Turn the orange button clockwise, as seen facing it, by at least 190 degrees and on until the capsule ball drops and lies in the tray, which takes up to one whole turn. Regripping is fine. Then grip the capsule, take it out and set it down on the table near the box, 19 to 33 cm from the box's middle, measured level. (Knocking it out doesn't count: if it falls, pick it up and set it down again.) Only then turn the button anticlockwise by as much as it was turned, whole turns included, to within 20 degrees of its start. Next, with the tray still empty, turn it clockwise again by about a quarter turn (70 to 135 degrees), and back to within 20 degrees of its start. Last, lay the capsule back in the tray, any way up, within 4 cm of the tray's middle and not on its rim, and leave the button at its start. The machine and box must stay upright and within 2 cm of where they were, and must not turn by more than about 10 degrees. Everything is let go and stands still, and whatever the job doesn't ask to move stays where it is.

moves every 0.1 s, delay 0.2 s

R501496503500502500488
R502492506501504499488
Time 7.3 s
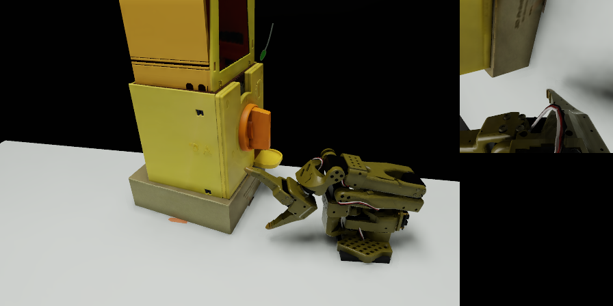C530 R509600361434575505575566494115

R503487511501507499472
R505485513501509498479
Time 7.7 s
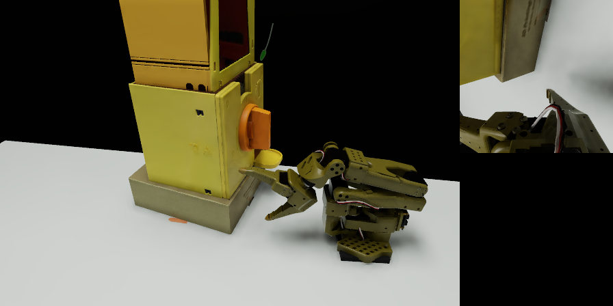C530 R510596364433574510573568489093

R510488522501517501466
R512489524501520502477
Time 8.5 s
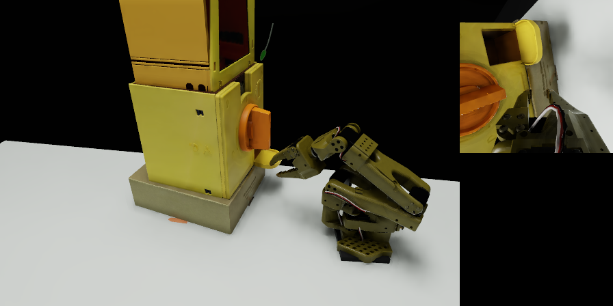C530 R518584386441560554545580460013

R490485512513500514500
R491492505508498509500
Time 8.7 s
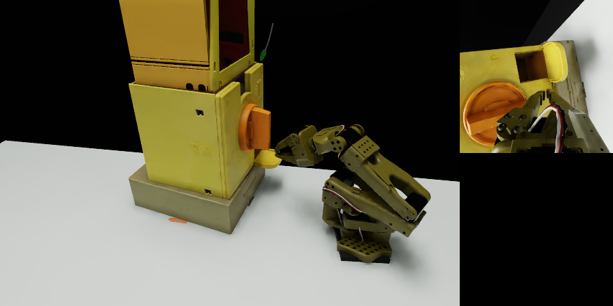C530 R517576394438536570524593473000

R494498501503498504500
R498502499
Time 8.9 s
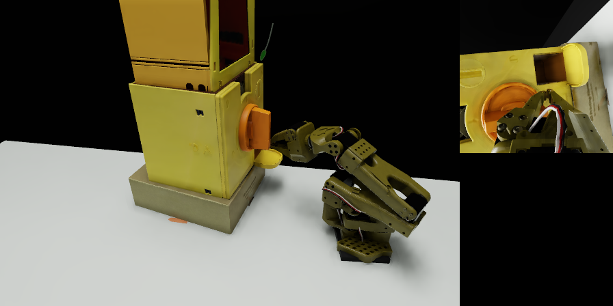C530 R516573395436526572517597480000

R499504499
R499503499
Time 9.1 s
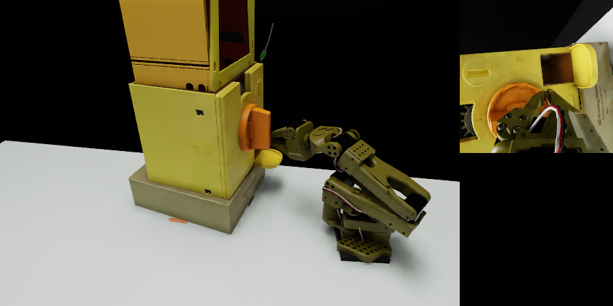C530 R516573395435524572516597481000

R499504499
R499504499
R499503499
hold
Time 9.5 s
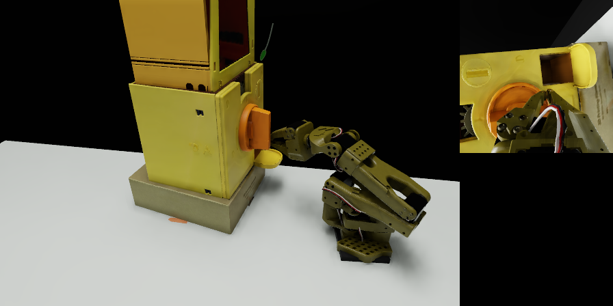C530 R516573395435525572516597481000

hold
hold
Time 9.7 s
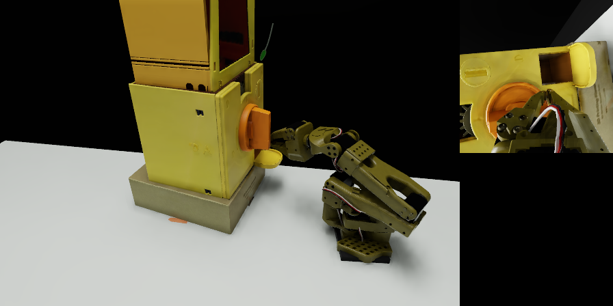C530 R516573395435525572516597480000

hold
R498501497498498499500
R496502493497495497500
R495505489496493496500
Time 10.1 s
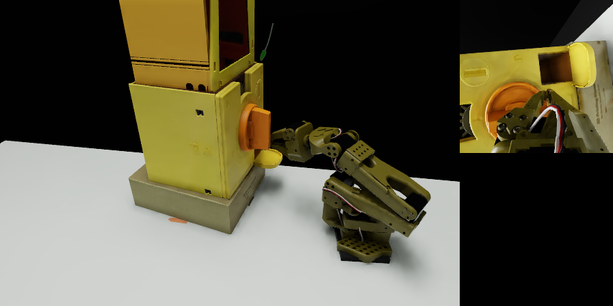C530 R515573395434526571516597480000

R494507488495492495500
R493503486497491496500
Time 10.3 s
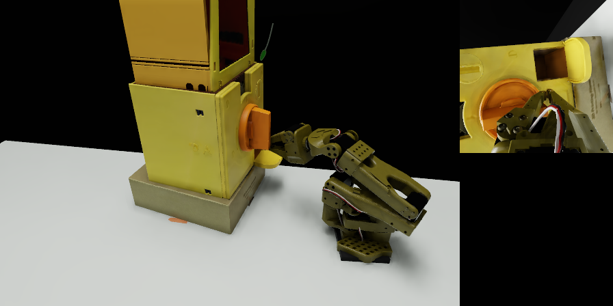C530 R514576393433532567521595476000

R491501484498489497500
R491495484500489499500
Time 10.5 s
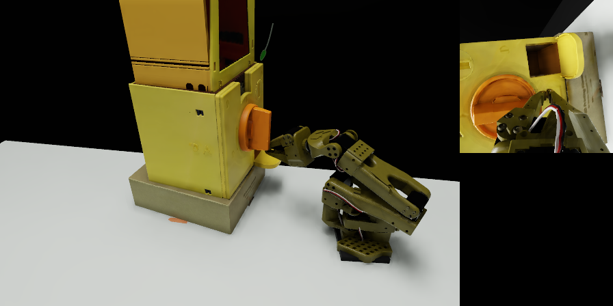C530 R514578391432537563526593474000

R492489484501490501500
R493484485503491504500
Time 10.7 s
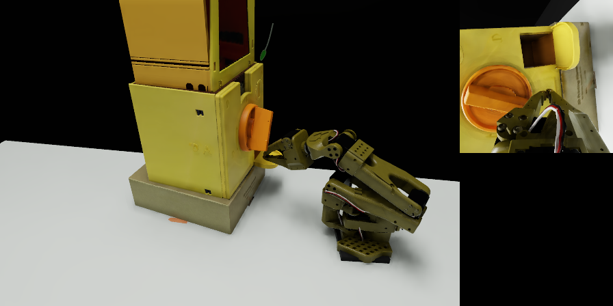C530 R512578389429539559529592474000

R494481487504491506500
R495478489505493507500
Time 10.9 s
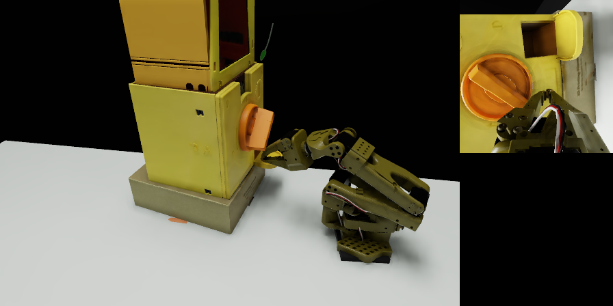C530 R511577386426540554531592475000

R496474490506493509500
R499470493507496512500
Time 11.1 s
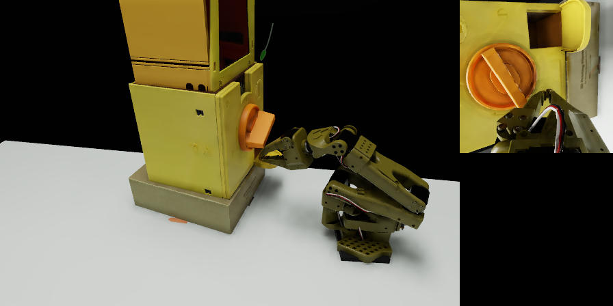C530 R510575383422538550531593478000

R501467497508499513500
R504469504506504510500
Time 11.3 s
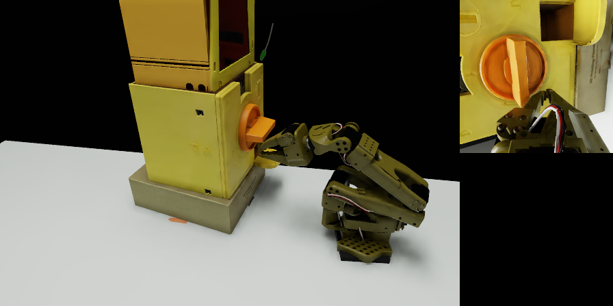C530 R509570381418531548526595483000

R506470510505507507500
R507475515500511500500
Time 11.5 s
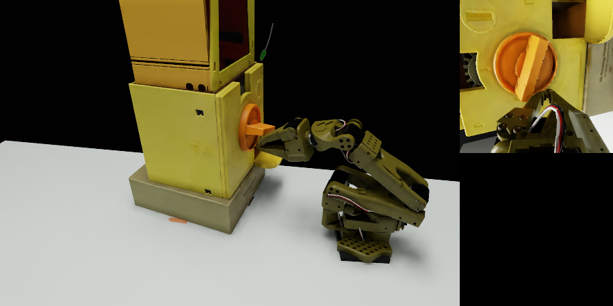C530 R509567381417527548522596485000

R508480519496513494500
R509489521493514490500
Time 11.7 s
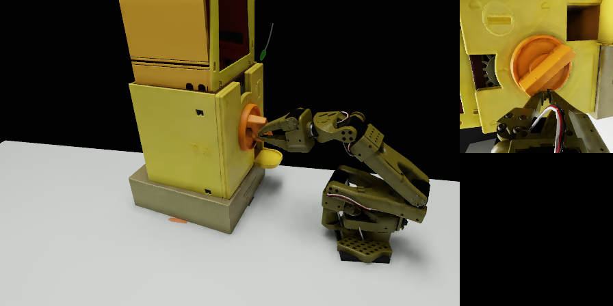C530 R510561384419524553519597485000

R509497523491514489500
R508503521492513490500
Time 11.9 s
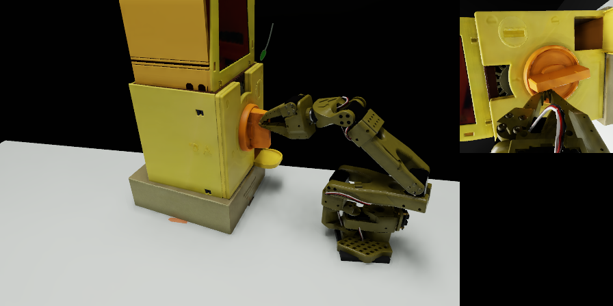C530 R511558386423529557522596481000

R509507520493512492500
R508510516494510494500
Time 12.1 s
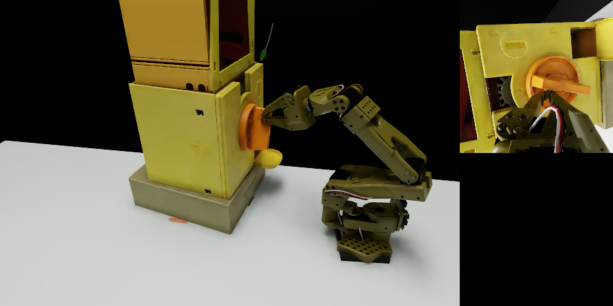C530 R512557391431538562527592473000

R507512513495508495500
R506512510496506496500
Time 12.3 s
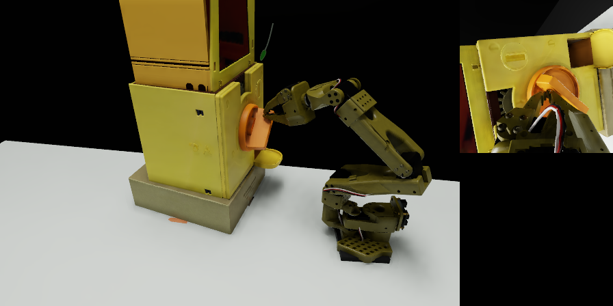C530 R513558393435541564528591470000

R504512508497505497500
R503510506497503497500
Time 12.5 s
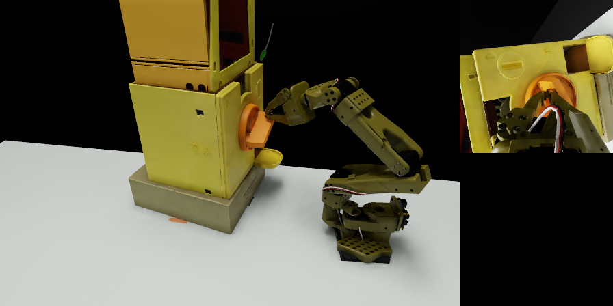C530 R514559395439544566528590467000

R502508504498502498500
R501505503
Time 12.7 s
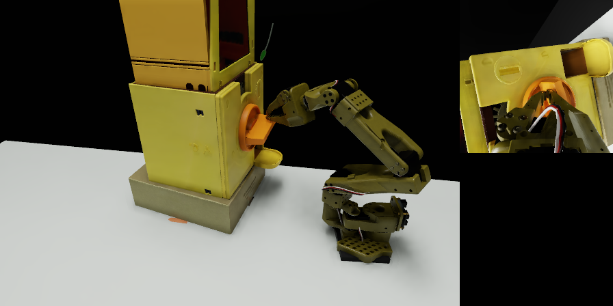C530 R515560396440544567528590466000

R502505502498501498500
R502504501498501498500
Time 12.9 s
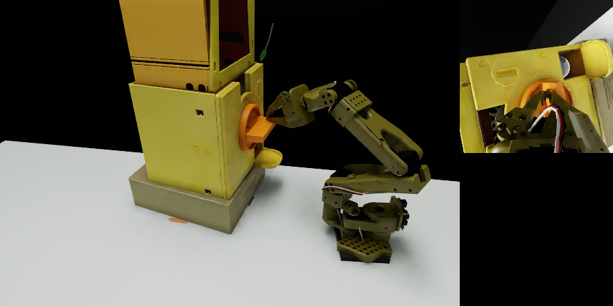C530 R515561396441545567529589465000

R501503502
R501502501
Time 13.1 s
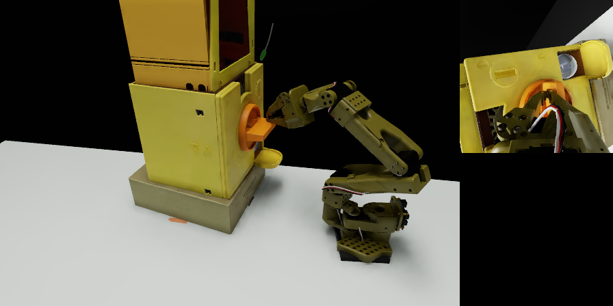C530 R515561396441546567529589465000

R501502501
hold
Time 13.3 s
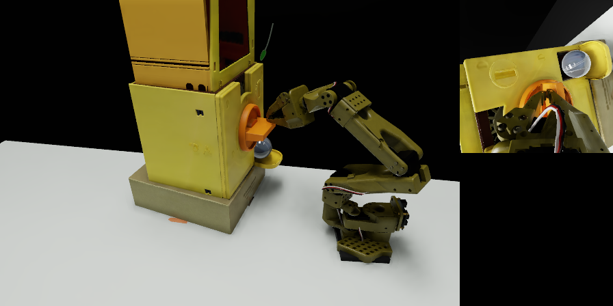C530 R515562397442546567529589464000

hold
hold
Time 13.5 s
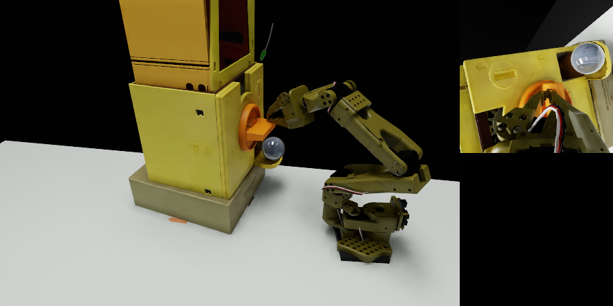C530 R515562397442546567529589464000

hold
hold
